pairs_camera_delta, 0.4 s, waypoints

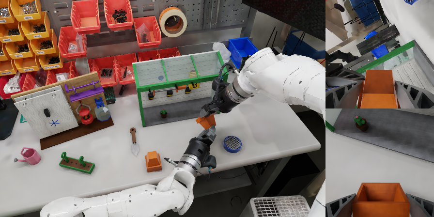R 172 26 849, -40 43 81, 81 -25 54, 55. L 174 71 849, 48 -64 60, -39 45 80, 35. Camera 774, -3 -69 -73

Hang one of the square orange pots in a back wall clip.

R: position x=+0 y=+2 z=+0 rotation rx=-0.2 ry=+0.0 rz=+0.0 grip=-41 | L: position x=+1 y=-1 z=+0 rotation rx=+0.4 ry=-0.3 rz=+0.3 grip=+12
